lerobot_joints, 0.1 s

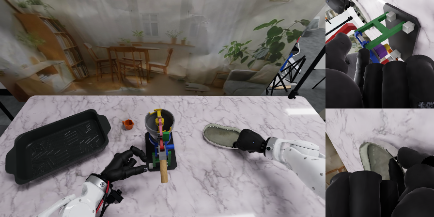R joints 116 42 -134 -52 -109 -17 -42, 513 -373 9, 21 -11 -97, -73 -68 -8, 3, tips -8 -140 181, 5 -151 183, -24 -135 99, -2 -129 88, 10 -129 84. L joints 97 -46 -48 -107 2 3 20, 368 47 135, 10 -99 -2, 93 10 -36, 20, tips -11 142 196, 0 163 186, -23 135 90, -9 132 79, 7 126 76. Camera 96 -11 705, 68 0 -73, 0 -100 1
{"right_j1.pos": 115.8, "right_j2.pos": 42.1, "right_j3.pos": -133.6, "right_j4.pos": -52.2, "right_j5.pos": -109.1, "right_j6.pos": -17.3, "right_j7.pos": -42.0, "right_grip.pos": 3, "right_thumb_x.pos": -8.3, "right_thumb_y.pos": -140.3, "right_thumb_z.pos": 181.0, "right_index_x.pos": 4.9, "right_index_y.pos": -150.9, "right_index_z.pos": 183.0, "right_middle_x.pos": -23.8, "right_middle_y.pos": -134.8, "right_middle_z.pos": 98.7, "right_ring_x.pos": -2.4, "right_ring_y.pos": -129.1, "right_ring_z.pos": 88.3, "right_little_x.pos": 10.4, "right_little_y.pos": -128.7, "right_little_z.pos": 84.2, "left_j1.pos": 96.9, "left_j2.pos": -46.2, "left_j3.pos": -48.4, "left_j4.pos": -107.3, "left_j5.pos": 1.9, "left_j6.pos": 3.3, "left_j7.pos": 20.4, "left_grip.pos": 21, "left_thumb_x.pos": -11.4, "left_thumb_y.pos": 142.1, "left_thumb_z.pos": 195.6, "left_index_x.pos": 0.2, "left_index_y.pos": 163.1, "left_index_z.pos": 185.6, "left_middle_x.pos": -22.6, "left_middle_y.pos": 134.6, "left_middle_z.pos": 89.7, "left_ring_x.pos": -9.5, "left_ring_y.pos": 132.1, "left_ring_z.pos": 79.2, "left_little_x.pos": 6.8, "left_little_y.pos": 125.9, "left_little_z.pos": 75.8}

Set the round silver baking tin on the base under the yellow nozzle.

{"right_j1.pos": 114.6, "right_j2.pos": 40.9, "right_j3.pos": -131.2, "right_j4.pos": -51.8, "right_j5.pos": -105.8, "right_j6.pos": -15.1, "right_j7.pos": -47.2, "right_grip.pos": 0, "right_thumb_x.pos": -8.4, "right_thumb_y.pos": -140.1, "right_thumb_z.pos": 181.1, "right_index_x.pos": 4.8, "right_index_y.pos": -151.2, "right_index_z.pos": 183.3, "right_middle_x.pos": -23.8, "right_middle_y.pos": -134.8, "right_middle_z.pos": 98.7, "right_ring_x.pos": -2.5, "right_ring_y.pos": -129.2, "right_ring_z.pos": 88.2, "right_little_x.pos": 10.4, "right_little_y.pos": -128.7, "right_little_z.pos": 84.2, "left_j1.pos": 96.9, "left_j2.pos": -46.2, "left_j3.pos": -48.4, "left_j4.pos": -107.3, "left_j5.pos": 1.9, "left_j6.pos": 3.3, "left_j7.pos": 20.4, "left_grip.pos": 25, "left_thumb_x.pos": -10.7, "left_thumb_y.pos": 142.7, "left_thumb_z.pos": 195.3, "left_index_x.pos": 0.6, "left_index_y.pos": 162.3, "left_index_z.pos": 185.1, "left_middle_x.pos": -22.6, "left_middle_y.pos": 134.6, "left_middle_z.pos": 89.7, "left_ring_x.pos": -9.5, "left_ring_y.pos": 132.2, "left_ring_z.pos": 79.2, "left_little_x.pos": 6.8, "left_little_y.pos": 125.9, "left_little_z.pos": 75.8}
